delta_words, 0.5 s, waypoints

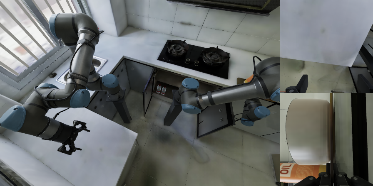R 977 873 501, 58 -2 82, 0 100 2, 6. L -314 613 89, 36 93 -9, 23 0 97, 87. Camera 881, -3 85 52, 100 4 0

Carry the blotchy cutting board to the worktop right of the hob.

R right 1 down 2 cw 1 close 6 L right 0 tipaway 0 open 1
